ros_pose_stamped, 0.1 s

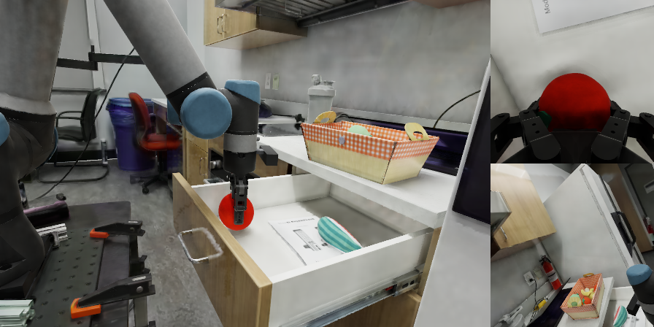R 441 92 96, 0 0 -100, -25 -97 0, 66. Camera 223 -466 388, 37 89 -27, 93 -37 5
pose: {position: {x: 0.4408, y: 0.0921, z: 0.0961}, orientation: {x: -0.992, y: 0.128, z: 0.001, w: 0.000}}
gripper: {position: 0.0662}

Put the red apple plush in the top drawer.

pose: {position: {x: 0.4191, y: 0.0944, z: 0.0835}, orientation: {x: -0.992, y: 0.128, z: 0.002, w: -0.001}}
gripper: {position: 0.0263}
